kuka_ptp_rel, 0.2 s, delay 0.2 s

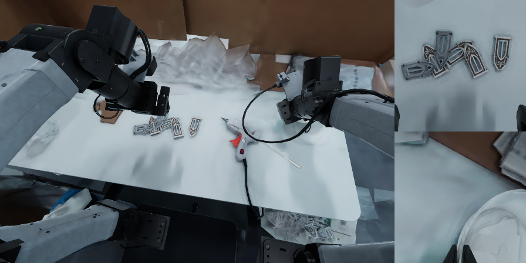R joints 7 98 57 -16 3 -24, 414 -188 63, 55 2 -83, 42 -87 26, 6. L joints -7 77 72 -67 -2 -6, 285 203 187, 32 -1 -95, 0 -100 1, 98. Camera 55 -1 556, 42 16 -89, 18 -98 -9

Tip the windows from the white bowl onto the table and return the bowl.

R: PTP_REL {A1 -0.19, A2 0.14, A3 -0.40, A4 0.61, A5 -0.25, A6 0.04}
R: GRIP(0.0)
L: PTP_REL {A1 -0.96, A2 0.23, A3 -0.44, A4 0.73, A5 -0.21, A6 -0.60}
